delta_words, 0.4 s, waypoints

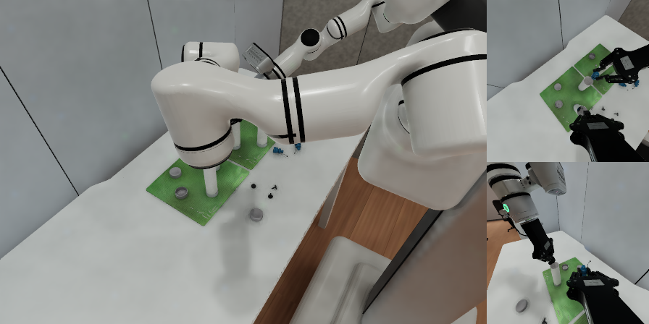R -76 574 681, -77 50 -40, -46 1 89, 19. L -86 588 570, -8 96 26, 96 0 30, 3. Camera 747, 0 73 68, 100 0 0

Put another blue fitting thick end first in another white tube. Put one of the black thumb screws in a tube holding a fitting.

R left 7 down 8 near 4 tipnear 1 tipleft 2 close 11 L left 4 down 1 away 4 tipaway 0 close 3
